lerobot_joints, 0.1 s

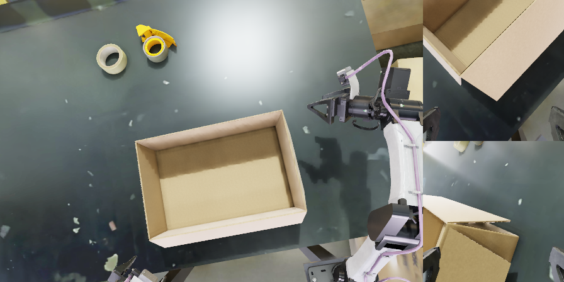R joints -18 125 113 -57 -57 -15, 503 -324 202, 44 74 -52, 34 -67 -67, 89. L joints -24 34 55 -70 8 21, 144 220 246, 54 -39 -75, -70 -70 -14, 89. Camera 295 -74 1042, 19 8 -98, -18 -98 -12
{"right_j1.pos": -17.7, "right_j2.pos": 125.4, "right_j3.pos": 112.8, "right_j4.pos": -57.0, "right_j5.pos": -56.8, "right_j6.pos": -15.1, "right_grip.pos": 100, "left_j1.pos": -24.1, "left_j2.pos": 34.1, "left_j3.pos": 54.5, "left_j4.pos": -69.5, "left_j5.pos": 7.6, "left_j6.pos": 20.8, "left_grip.pos": 99}

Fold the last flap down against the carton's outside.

{"right_j1.pos": -18.2, "right_j2.pos": 123.4, "right_j3.pos": 110.4, "right_j4.pos": -55.2, "right_j5.pos": -53.8, "right_j6.pos": -13.4, "right_grip.pos": 100, "left_j1.pos": -24.0, "left_j2.pos": 34.4, "left_j3.pos": 54.7, "left_j4.pos": -71.8, "left_j5.pos": 8.9, "left_j6.pos": 22.0, "left_grip.pos": 100}
